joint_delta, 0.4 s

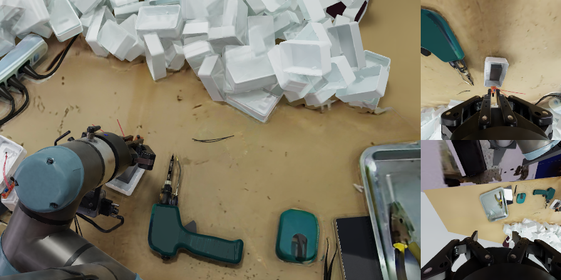R joints 46 -126 111 -95 -71 -42, 375 -312 403, 46 1 -89, -1 100 1, 88. L joints 70 -80 149 -196 -82 -11, 480 257 59, 60 -7 -80, 10 99 0, 15. Camera 106 26 897, 44 10 -89, 23 -97 0

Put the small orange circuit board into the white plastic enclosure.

R500500500500500500501 L524484553448453568485
